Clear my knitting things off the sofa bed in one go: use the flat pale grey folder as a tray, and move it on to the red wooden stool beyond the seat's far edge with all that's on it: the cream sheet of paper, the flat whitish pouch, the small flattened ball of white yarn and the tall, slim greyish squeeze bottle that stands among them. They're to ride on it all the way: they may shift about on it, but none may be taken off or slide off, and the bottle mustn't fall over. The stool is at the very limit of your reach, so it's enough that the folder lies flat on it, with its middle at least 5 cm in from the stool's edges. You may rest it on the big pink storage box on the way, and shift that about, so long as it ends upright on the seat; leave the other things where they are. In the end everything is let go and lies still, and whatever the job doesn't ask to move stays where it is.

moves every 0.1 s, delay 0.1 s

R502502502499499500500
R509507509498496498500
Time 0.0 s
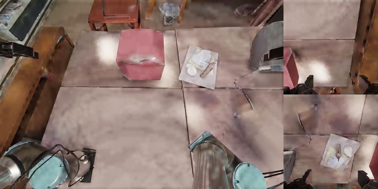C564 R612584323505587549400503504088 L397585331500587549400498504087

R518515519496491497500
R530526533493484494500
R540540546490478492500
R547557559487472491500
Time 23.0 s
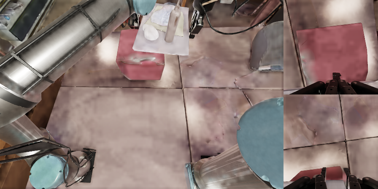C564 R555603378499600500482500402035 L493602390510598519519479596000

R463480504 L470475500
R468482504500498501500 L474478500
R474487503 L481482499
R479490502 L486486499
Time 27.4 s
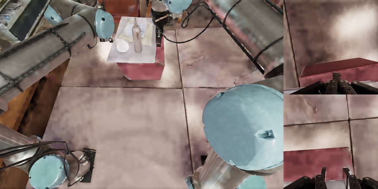C564 R521621383506600500487501401035 L458624392516597518513479597000

R483514502 L490513499500500497500
R483514502500499499500 L490513499
R484513503 L491513499
R484512503500499499500 L492512499
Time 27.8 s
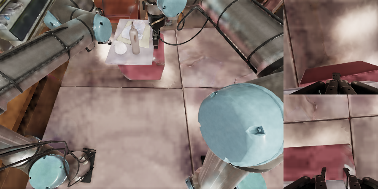C564 R518624383507600500488501401035 L455628392517597519512479597000

R485511502 L493511500500500498500
R486510502 L494510500
R487509502 L495510500
R488509502500499500500 L495509499500500498500
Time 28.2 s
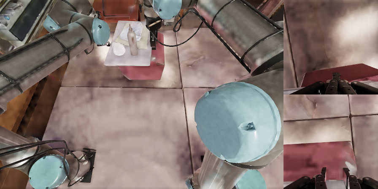C564 R515627384508600500489501401035 L452631392518597519512479597000

R489508502 L496508499
R489507501 L497507499
R490507501 L497506499
R490506501500499500500 L498505499500500498500
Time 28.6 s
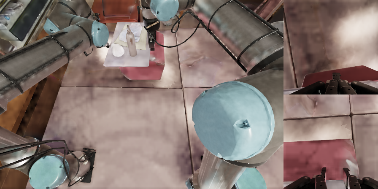C564 R513628384509600499489500401035 L450633392518597519511479597000

R491506501 L498504499
R491505501 L499504500
R492505501 L499503500
R492505501 L499503500
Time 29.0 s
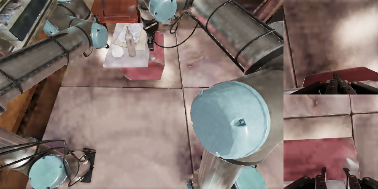C564 R512630384509600499490500401035 L449635392519596519511479597000

R492504501 L500502499
R493504500 L501503499
R494504500 L501503499
R494504500500500500500 L502503499
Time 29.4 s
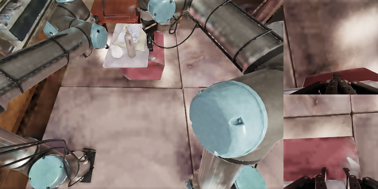C564 R511630385509600499490500401035 L448636392519596519510479597000

R495505500 L502503499
R495506500 L502503499500500498500
R495506500 L503503499
R495505500 L503503499
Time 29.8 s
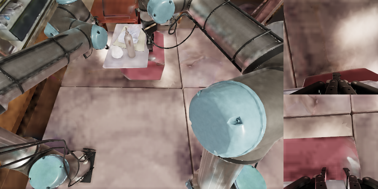C564 R511631385510600499490500401035 L448637392519596519510479597000

R495506500 L503503499
R495505500 L503502499
R495504500 L503501499
R495504500 L503501499
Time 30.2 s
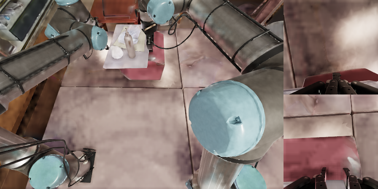C564 R511632385510599499489500401035 L448638392520596519510479597000

R495503500 L503500499
R495503499 L503500499
R495503499 L503499499
R495503499 L503499499
R495502499 L503499499
R495502500 L503499499
R495502500 L503499499
R500501499 L499499500
R504501499 L496500500
R509497498 L492496499502500499500
R513493499 L488493498503499500500
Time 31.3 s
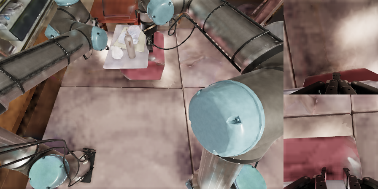C564 R511632385510600499490500401035 L448638392520596519510479597000

R526482498500499500540 L478482492507498502500
R538473497500500499540 L469471488510497503500
R548463492500500499540 L472461472514496504514
R555456488500500499540 L477453458517495505506
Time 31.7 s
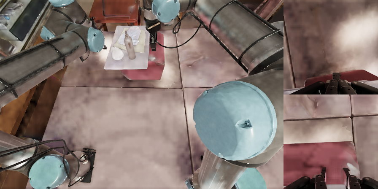C564 R517628384510600500490500400041 L444635391519595523509475596000

R557453483500500500540 L485450445519494506521
R557451480500500500527 L493448437521494506521
R556451478500500500513 L497448432522494506532
R555451477500500500512 L499449430522494506528
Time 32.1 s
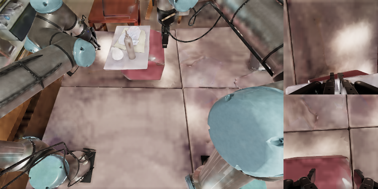C564 R530617381510600500490501400079 L441623379513592538507461592012

R555451477500500500505 L500449429522494506537
R555451477 L500449429522494506530
R555451477 L500450428522494506524
R555452477 L500450428522494506515
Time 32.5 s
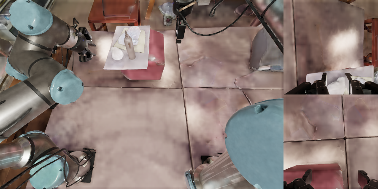C564 R543605376510600500490501400087 L441611362506584555505445583042

R551454478 L500453433521494506509
R548456480 L500456438519494505500
R538465483 L499464451516496504500
R530473487 L499472463512497503500
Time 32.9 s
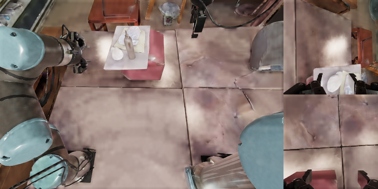C564 R554595371510600500490501400087 L442600347499575567505434575054

R519482491 L498482476508498502500
R512490495 L498489486505499501500
R507494498 L498494493503499501500
R504497499 L499496497
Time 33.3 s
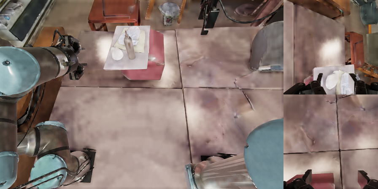C564 R561589368510600500490501400087 L442594338496568573505427568054

R502499500 L499498499
L499498500
hold
hold
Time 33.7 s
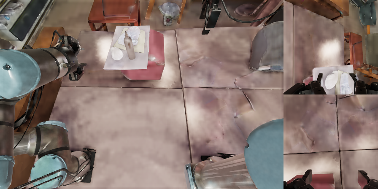C564 R562588368510600500490501400087 L442593337495567574505426567054

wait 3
L499504501500501503500
L496513503501504513500
L493526507501508529500
L490539511502513549500
L490546515503519569500
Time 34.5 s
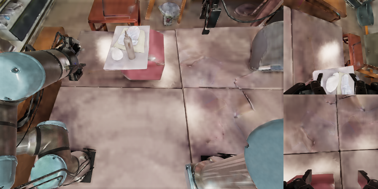C564 R562588368510600500490501400087 L441596338491566575514426566054

L493546518504526586500
L502542520505533601500
L517536519505540612500
L537532517505545619500
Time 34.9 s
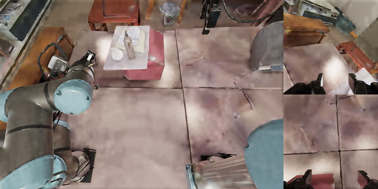C564 R562588368510600500490501400087 L438606342469552579560446559054

L557533511505549623500
L574538503505550622500
L584547493505550617500
L586556484506548608500
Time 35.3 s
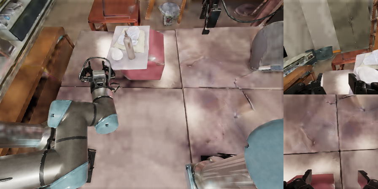C564 R562588368510600500490501400087 L449614346472510595589539522054

L579561478505543595500
L565559475504537579500
L547549478503527558500
L529534484502518538500
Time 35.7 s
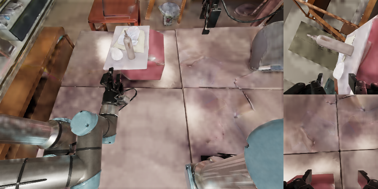C564 R562588368510600500490501400087 L468627342507497600536593500054

L516521490501511522500
L508512495501506511500
L504507497500503505500
L502504498
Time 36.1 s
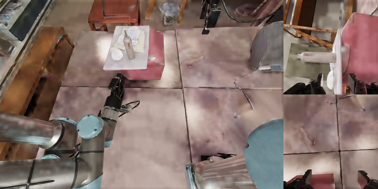C564 R562588368510600500490501400087 L473633339519499598512599499054

L501502499
hold
hold
hold
